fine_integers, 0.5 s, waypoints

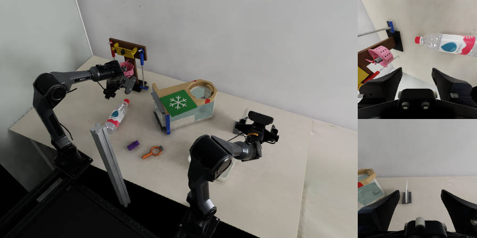R 396 -396 202, 94 -1 -34, -1 -100 0, 99. L 357 289 180, 34 43 -83, -92 -4 -40, 72. Camera -352 -370 993, 60 27 -75, 41 -91 0
39559,-39551,20240,25680,-179,18050,9924,35726,28857,18004,-19266,16784,369,7183

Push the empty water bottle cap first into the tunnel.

39551,-39523,20210,25680,-170,18065,9946,30801,28315,15553,-24213,12245,-1188,8729
